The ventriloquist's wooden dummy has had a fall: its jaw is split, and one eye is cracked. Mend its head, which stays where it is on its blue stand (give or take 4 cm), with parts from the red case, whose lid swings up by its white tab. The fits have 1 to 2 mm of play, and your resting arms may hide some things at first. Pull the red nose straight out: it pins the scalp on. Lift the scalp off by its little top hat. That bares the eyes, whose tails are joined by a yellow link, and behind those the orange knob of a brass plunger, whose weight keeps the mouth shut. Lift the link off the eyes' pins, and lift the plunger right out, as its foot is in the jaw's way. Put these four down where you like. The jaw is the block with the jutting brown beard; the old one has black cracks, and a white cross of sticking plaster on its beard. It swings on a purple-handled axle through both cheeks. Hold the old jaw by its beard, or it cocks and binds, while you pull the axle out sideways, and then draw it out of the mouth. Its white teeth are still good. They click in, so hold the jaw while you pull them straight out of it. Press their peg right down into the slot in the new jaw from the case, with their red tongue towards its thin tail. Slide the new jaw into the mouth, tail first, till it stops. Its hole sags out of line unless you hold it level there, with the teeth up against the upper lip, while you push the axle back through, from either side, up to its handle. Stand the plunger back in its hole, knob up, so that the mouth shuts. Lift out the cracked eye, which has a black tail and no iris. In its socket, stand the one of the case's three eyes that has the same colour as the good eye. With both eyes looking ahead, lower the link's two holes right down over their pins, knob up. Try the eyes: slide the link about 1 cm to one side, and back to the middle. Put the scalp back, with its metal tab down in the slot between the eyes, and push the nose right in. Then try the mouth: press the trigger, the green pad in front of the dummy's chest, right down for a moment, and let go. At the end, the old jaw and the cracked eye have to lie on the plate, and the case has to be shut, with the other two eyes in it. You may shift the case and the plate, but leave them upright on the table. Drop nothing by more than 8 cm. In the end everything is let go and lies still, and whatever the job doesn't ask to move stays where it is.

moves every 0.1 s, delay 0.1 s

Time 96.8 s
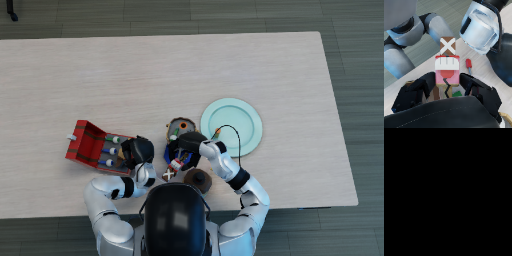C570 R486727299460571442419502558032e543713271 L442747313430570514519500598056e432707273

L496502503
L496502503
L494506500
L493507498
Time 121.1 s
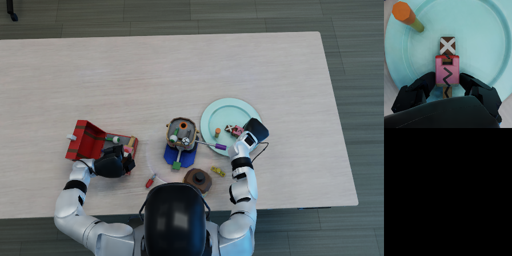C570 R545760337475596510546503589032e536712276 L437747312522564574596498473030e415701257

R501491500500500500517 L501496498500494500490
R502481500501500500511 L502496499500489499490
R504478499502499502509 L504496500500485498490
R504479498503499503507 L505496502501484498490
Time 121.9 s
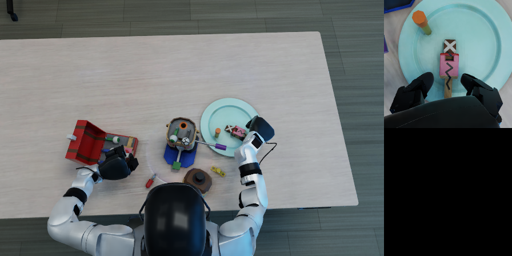C570 R546750335463592516541501591042e544714269 L438747311506564577600499493030e413700252

R491483494514492517505 L498501494500499499511
R488487492514492517505 L496500488500500499507
R488491490515493517496 L497499480504502499500
R489491490515493518500 L499498475507504499500
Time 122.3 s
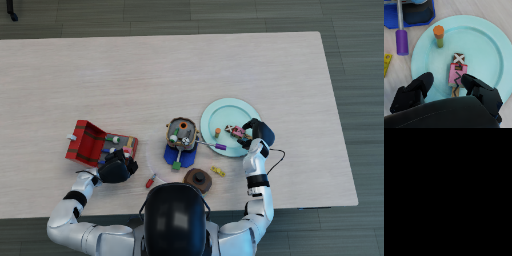C570 R542747331444580523532495595042e547717261 L437749306506566575600499494033e412701250

R489493488515493518493 L501498479508504499492
R490492487515493518494 L502497488508504500492
R491493485515493518491 L502497494507503499495
R492493485515493517493 L502498494505503499500
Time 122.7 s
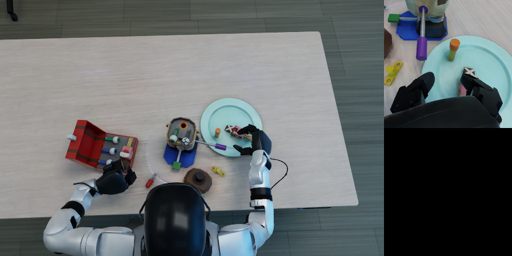C570 R537747325427562527525487596037e548721253 L437750299508561579600499490031e412700246

R494494485514494517495 L501499496503502500500e499498501
R495495485513495516500 L500498497503502500500e499497502
R498497488510496512500 L500499498
R498497490508497510500 L499498499
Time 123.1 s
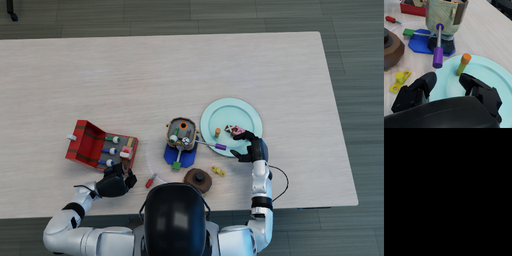C570 R534746321415544529521478595034e546722248 L437751298510559580599500488030e412700246

R499497491506497509500 L499498500
R498498491506498509500 L500497500
R499498492506498508500 L500498500
R501499493504499506500 L500498500
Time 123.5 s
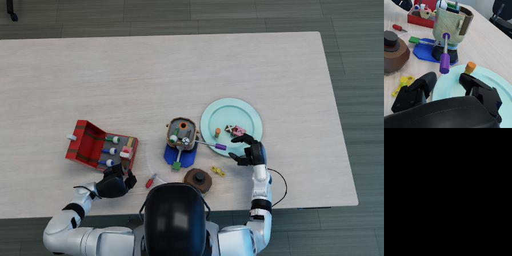C570 R532746318410534527519473594034e545723248 L437750298510559580599500488030e412700245

R500498496504499506500
R498496498505499508500
R499497499503499506500
R502498499502500504500
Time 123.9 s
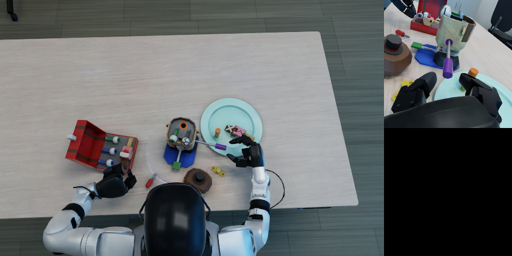C570 R531745318407527526518470594034e544724248 L437750298510558580599499488030e412700245

R504499498
R504499499
R504498499
R504499499
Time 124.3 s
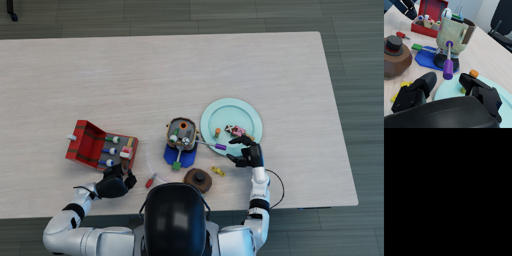C570 R531745317407526526518470594033e544724249 L437750298511558581599499488030e412700245

R503499499
R502500499
hold
hold
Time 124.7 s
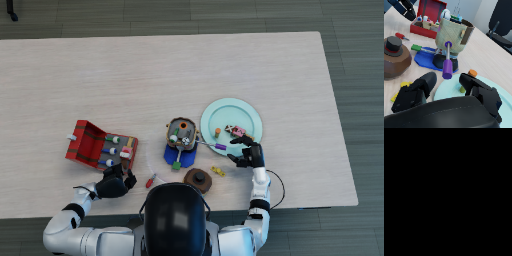C570 R531745317407525527519470593033e544724249 L437750298511558581599499488030e412700245

hold
L495500501500506500500
L491500502500513501500
L492503505500510501500
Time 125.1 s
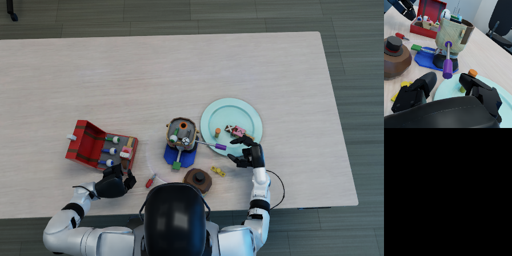C570 R531745317407525527519470593033e544724249 L436749298516557580598499481030e412701246

L496507505499504501500
L500509506
L501509508
L501508508
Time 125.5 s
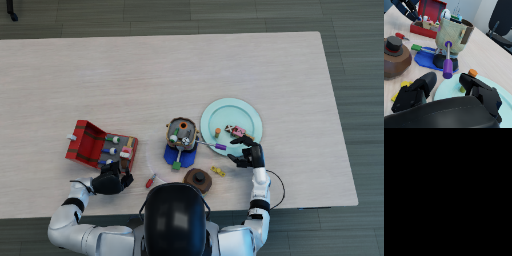C570 R531745317407525527519470593033e544724249 L435751301519557580598498478030e414703249

L500507505
L501506504
L501506505
L502506505
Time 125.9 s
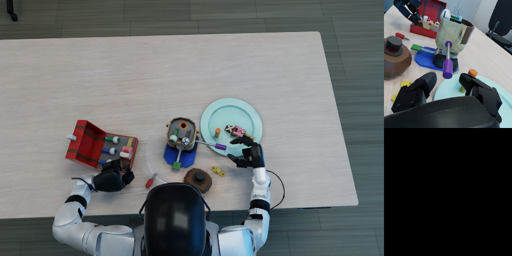C570 R531745317407525527519470593033e544724249 L436753303519557580598498478030e415705251

L501506504
L501505503
L501503502499501501472
L501502501499501501472
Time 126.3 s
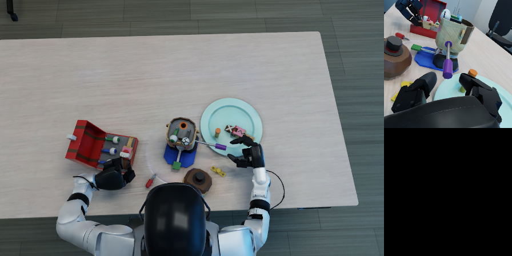C570 R531745317407525527519470593033e544724249 L436754304518557580598499478022e416706253

L501501501499501501481
L501502501500501501481
L500502500500501501481
L500501500
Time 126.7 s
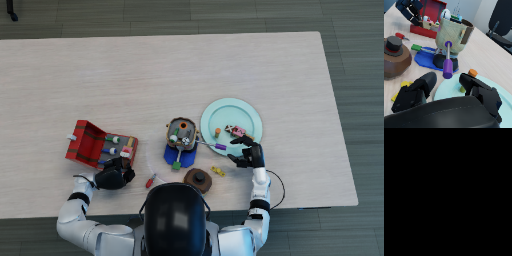C570 R531745317407525527519470593033e544724249 L436754304519557580597499478022e417706253

hold
hold
hold
R497501500 L500492499
R494502501 L500482499
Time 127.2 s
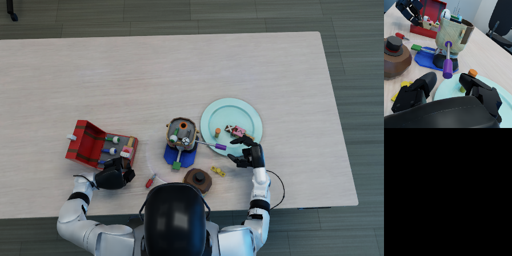C570 R531745317407525527519470593033e544724249 L435754304518558579598500478022e416705253

R489503503 L502476496
R484504504 L505474494
R484504505 L510485487
R485503505 L516495481501499497490
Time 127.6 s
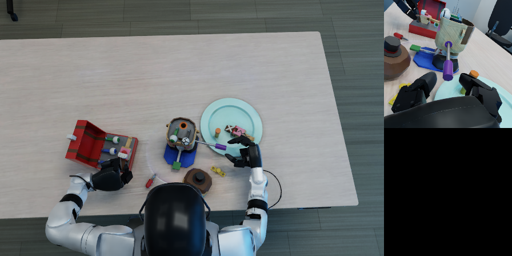C570 R528746318407525528520470593033e543724249 L436748301518560578597501477022e412699249

R489502504 L526494480
R491503502 L532487481
R493502502 L535484483
R494501502499500500468 L538486485501501499490
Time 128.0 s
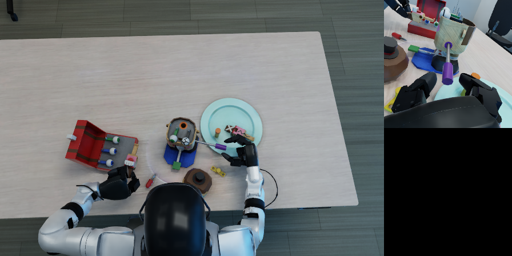C570 R526747319407525528520470593033e542725249 L445746294517560578598500478022e410696246

R495500501499500500468 L540489487e499496503
R495500501500500500480 L542491486e501500505
R496500501500499500487 L530493489
R496499501500499499487 L531498489
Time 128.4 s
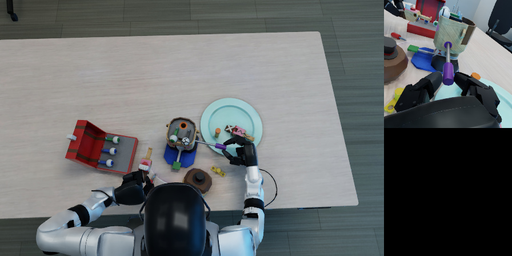C570 R526747319408526528520470593016e541725249 L458744290516561578598502478022e410697246

R496497500500499498487 L536501492500500498490
R497496500499499497490 L543502491
R498497500 L531501493
R499497500499500497490 L531503495499501499490
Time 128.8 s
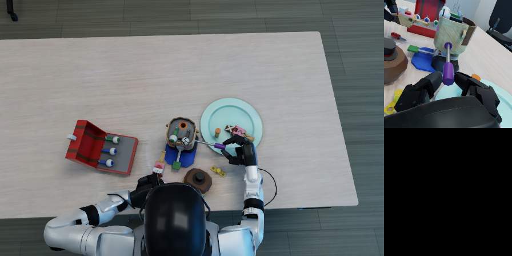C570 R525746319408528527519470594016e542725248 L469745289517560578597502478022e413701250

R501497500500500497490 L532505497
R501498500500500497490 L529505498
R501498500 L516505505
L510501512499499498490
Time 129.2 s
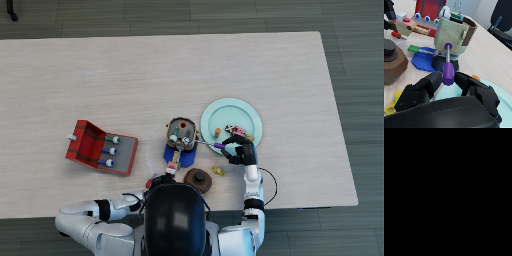C570 R525745319409530527518470594016e542725248 L478747289517561578597502477022e417704257

R501499500500500498490 L508498515
L506497513
L506496512e505497513
L505496510e505496514
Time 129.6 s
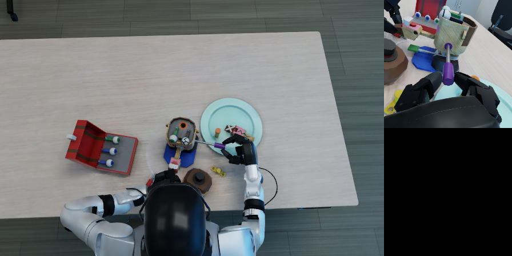C570 R525745319409531527518470594016e542725248 L480748294517561577597502477022e419705260

R501499500 L505497508
R500499500 L504498506
L505496508
L505495508
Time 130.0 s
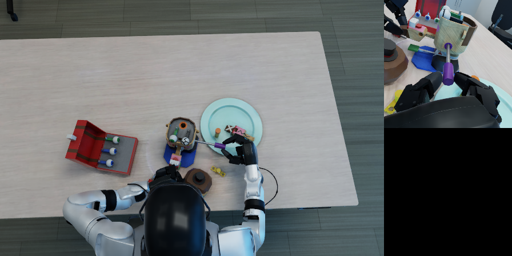C570 R525745319409531527518470594016e542725248 L480748297516561577597502478022e420704263

L505495505
L504495503
L504495502
L504494502e502498505
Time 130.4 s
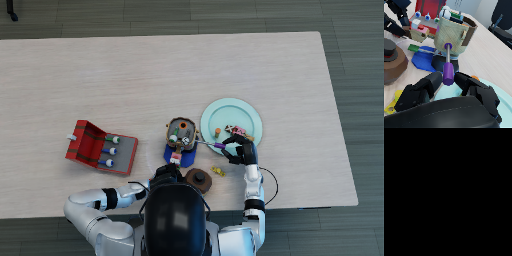C570 R525745319409532527518470594016e542725248 L480748298516562577597502478022e421704264

L504494502e502498505
L504495501
L503497500
L502497500
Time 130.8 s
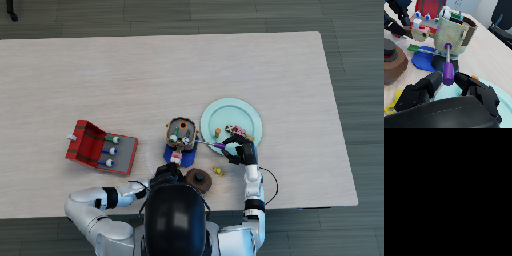C570 R525745319409532527518470594016e542725248 L481747298517561577598501478022e421704265

L502498500
L501498500
hold
hold
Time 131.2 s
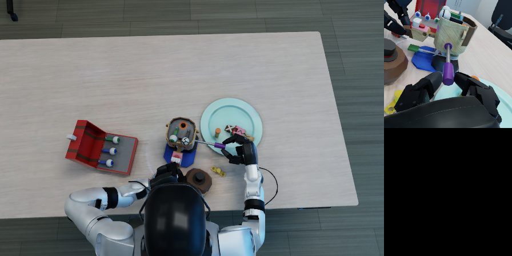C570 R525745319409532527518470594016e542725248 L481747298518561577598499478022e421704265

hold
hold
L499500501500498501490
L499500501500496501490
L500500504500497500490
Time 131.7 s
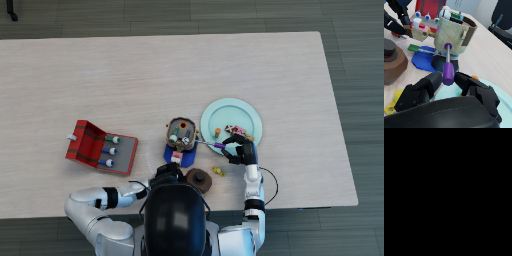C570 R525745319409532527518470594016e542725248 L481747299516561577598500480022e421704265

L502500506
L502500507
L501500508
L501501508e505497509
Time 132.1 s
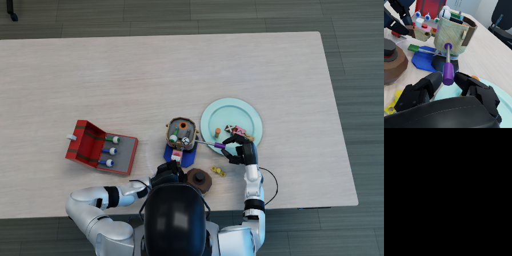C570 R525745319409532527518470594016e542725248 L481747300516561578598499481022e422704266

L502501508e506496510
L501502508
L500503507
L500502508
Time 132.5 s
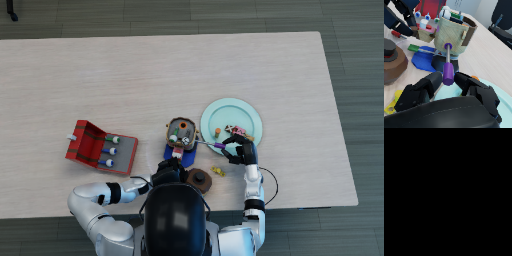C570 R525745319409532527518470594016e542725248 L482746303516561578598499481022e423703269

L501501508
L502500509
L502500509
L501501509
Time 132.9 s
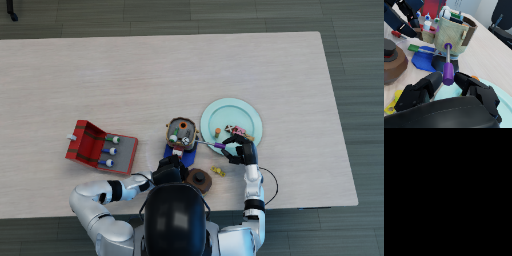C570 R525745319409532527518470594016e542725248 L483747305516561577598499480022e424703270

L501501510
L501501510
L501500510
L501500511
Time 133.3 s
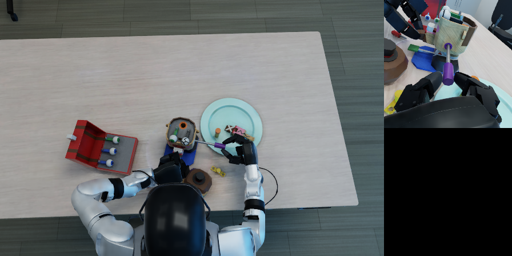C570 R525745319409532527518470594016e542725248 L483747308516561577598499480022e426703271

L501500511
L501500510
L501500510
L501499510
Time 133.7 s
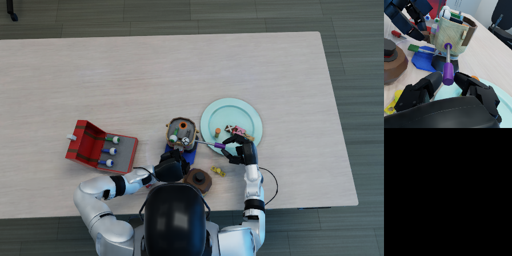C570 R525745319409532527518470594016e542725248 L484747310516561577598499480022e427703272

L501499510
L501499509
L501500508
L500500508
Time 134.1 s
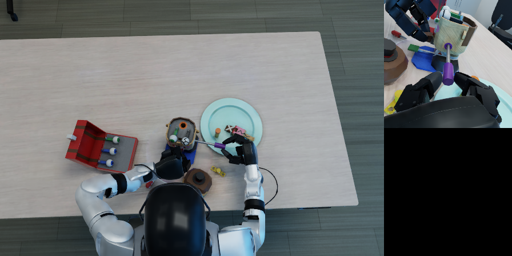C570 R525745319409532527518470594016e542725248 L484747312516561577598499480022e428703273

L500499508
L500499508
L500498505
L500497503500499499490
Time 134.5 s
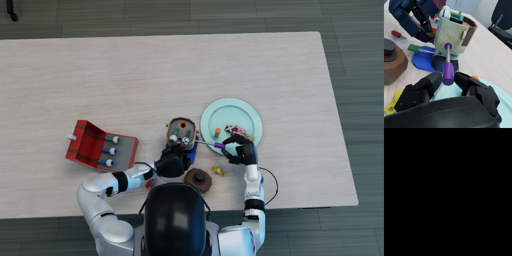C570 R525745319409532527518470594016e542725248 L484747314516561577598499480022e428703273

L500497503
L500498503
L500498503
L500499503
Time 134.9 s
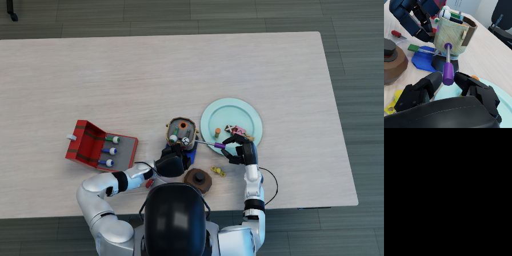C570 R525745319409532527518470594016e542725248 L484747314516561577598499481022e428703273

L500499503
L500499502
hold
L500500500
hold
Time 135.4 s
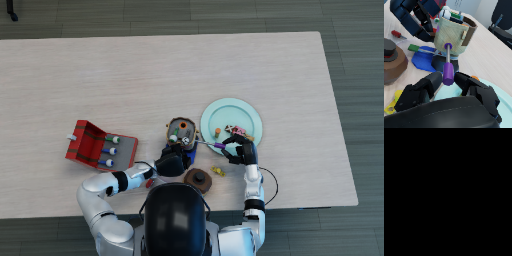C570 R525745319409532527518470594016e542725248 L484747314516561577598499481022e428703273

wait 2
R499500500
R497500500
R496500500
R495500501
R495500501
R495500501
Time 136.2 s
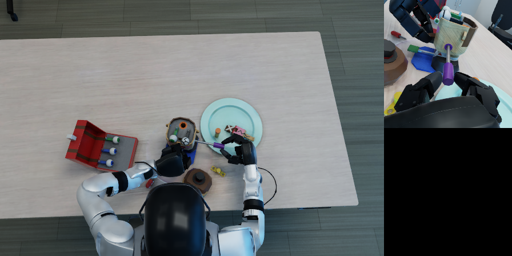C570 R524745319409531528518470594016e542725247 L484747314516561577598499481022e428703273

R493500502
R492500502
R492500502
R491499502
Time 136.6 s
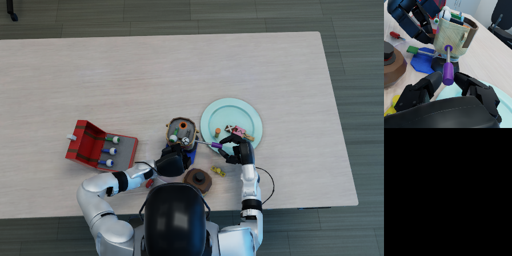C570 R522745320409532528518470594016e541725247 L484747314516561577598499481022e428703273

R490499503
R490499502
R489499502
R490499502500500499490
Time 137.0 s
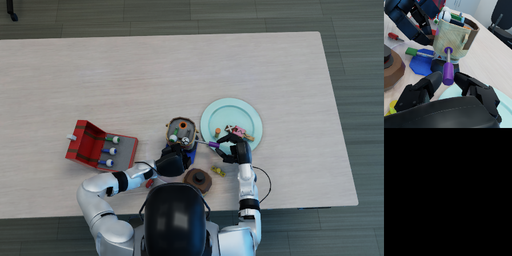C570 R519745320409532528518470594016e540726248 L484747314516561577598498481022e428703273

R491499502
R491499502
R491499503
R491499503
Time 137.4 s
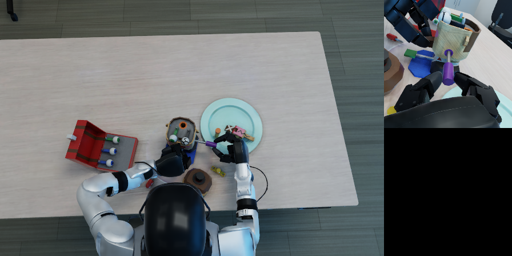C570 R517745321410532528519470594016e539726248 L484747314516561577598498481022e428703273

R491499503
R490499502
R490499502
R489499502
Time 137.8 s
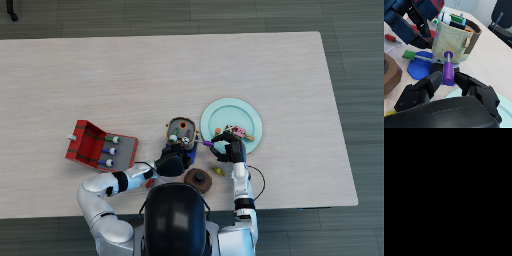C570 R515745321410533529519470594016e537727248 L484747314516561577598498482022e428703273

R489499503
R490499502
R489499502
R488498502
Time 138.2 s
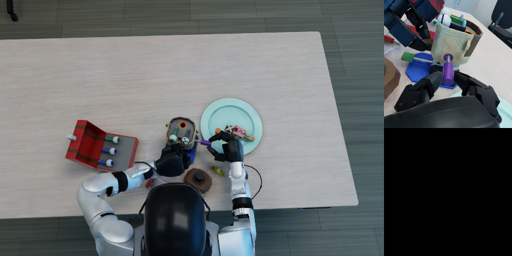C570 R513745322410533529519470593016e536727248 L484747314515561577598499482022e428703273

R488498502
R488498502500497500490
R487499502500497500490
R490499501
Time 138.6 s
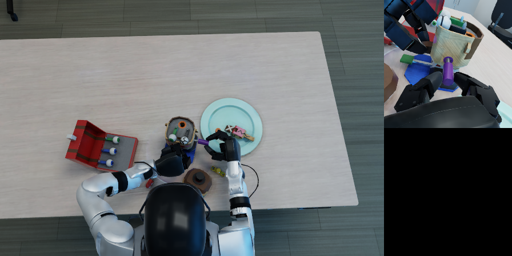C570 R509745322410533528518470594016e535727249 L484747314515561578598499482022e428703273

R491500500
R492500500
R492500501
R493499501
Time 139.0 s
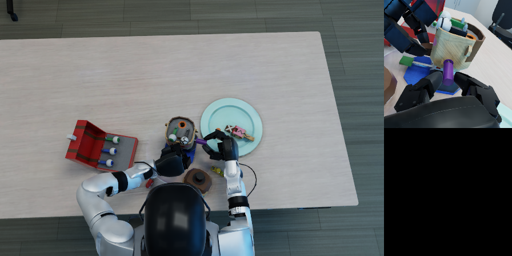C570 R508745323410533528518470594016e534727249 L484747314515561577598499482022e428703273

R494500501
R495500500
R496499500
R496500500
R496500500
R497500500
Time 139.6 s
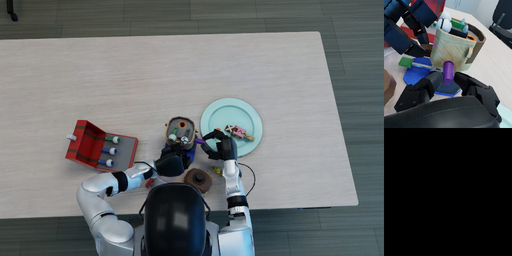C570 R507745323410533528518470594016e534727250 L484747314515561577598499482022e428703273

R498500499
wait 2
R497499500
R496499500
R495499500
R495499500
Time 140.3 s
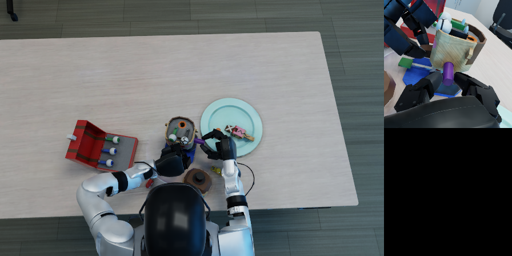C570 R507745323410534528518470594016e534727250 L484747314515561577598499482022e428703273

R495499500
R500500500
R500500500500500500490
hold
